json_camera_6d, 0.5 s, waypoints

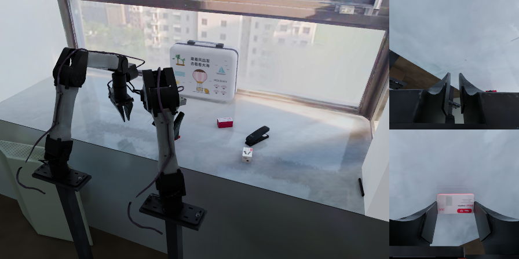R -99 14 1333, 46 43 77, 71 34 -62, 67. L -307 -52 1394, -3 86 52, 85 -25 46, 16. Camera 794, 0 -84 -55
{"right": {"position": [-0.099, 0.014, 1.333], "rotation": [0.533, -0.833, 0.148, 0.708, 0.344, -0.617], "gripper": 0.067}, "left": {"position": [-0.307, -0.052, 1.394], "rotation": [-0.523, -0.455, 0.721, 0.852, -0.245, 0.463], "gripper": 0.016}}

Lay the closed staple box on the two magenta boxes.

{"right": {"position": [-0.038, -0.024, 1.352], "rotation": [0.331, -0.909, 0.251, 0.901, 0.226, -0.371], "gripper": 0.064}, "left": {"position": [-0.306, -0.052, 1.394], "rotation": [-0.523, -0.456, 0.720, 0.851, -0.245, 0.464], "gripper": 0.016}}
